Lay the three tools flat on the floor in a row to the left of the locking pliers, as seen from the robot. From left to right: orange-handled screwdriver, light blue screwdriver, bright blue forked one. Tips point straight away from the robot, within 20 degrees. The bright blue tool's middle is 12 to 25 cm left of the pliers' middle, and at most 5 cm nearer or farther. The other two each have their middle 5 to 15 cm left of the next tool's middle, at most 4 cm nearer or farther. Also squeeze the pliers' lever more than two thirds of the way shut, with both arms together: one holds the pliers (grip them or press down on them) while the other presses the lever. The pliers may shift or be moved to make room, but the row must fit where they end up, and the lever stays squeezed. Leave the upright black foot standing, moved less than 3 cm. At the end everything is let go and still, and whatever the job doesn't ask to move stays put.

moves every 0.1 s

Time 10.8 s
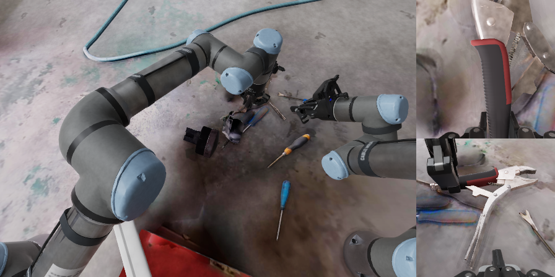C567 R580680357450574544566500575000 L542690367500600500584500446026

L498506501
L498505501
L498504500
L498503500
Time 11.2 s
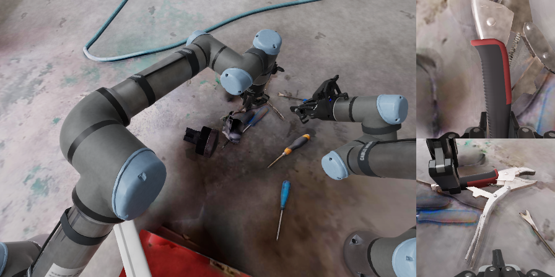C567 R580680357450574544566500575000 L541691367500600499584500446026

L499502500
hold
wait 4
R500502503
R499504505
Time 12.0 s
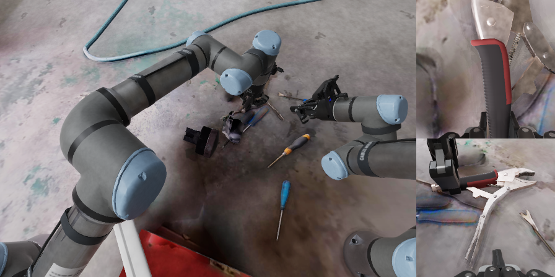C567 R580681357450574544566500575000 L541691367500600499584500446026

R497509510
R496512514
R493515516500499500500
R492517516
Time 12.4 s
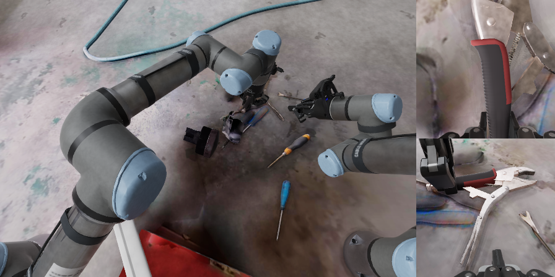C567 R579683360450574544566500575000 L541691367500600499584500446026

R491516514
R491515512500498500500
R490513509
R488512506
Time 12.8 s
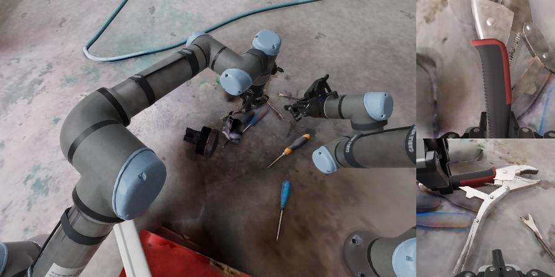C567 R577687363449574543565500576000 L541691367500600499584500446026

R487509502
R486507498
R483504496
R481502495
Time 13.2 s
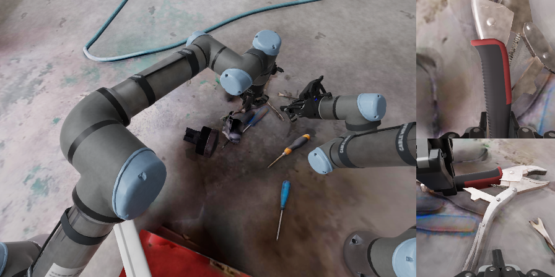C567 R573689363449574543564500577000 L541691367500600499584500446026

R479501495
R477501496
R475500497
R474500498
